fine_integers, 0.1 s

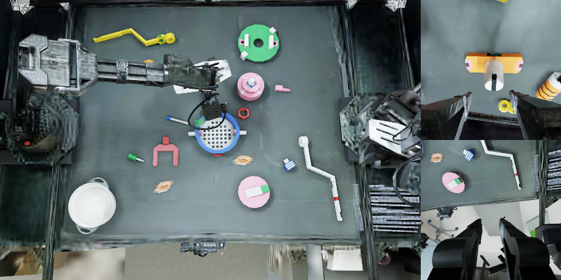R -136 -333 270, -27 27 -93, -29 -94 -19, 21. L 160 35 81, 46 14 -88, -33 94 -2, 47. Camera -264 -1 990, 24 0 -97, -1 -100 0
-13595,-33291,26962,-28464,3870,4484,2132,16006,3454,8126,-4457,26040,835,4742

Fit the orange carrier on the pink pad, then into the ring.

-14152,-33090,26061,-28824,3903,4110,2104,16019,3585,6608,-4177,25892,919,4728
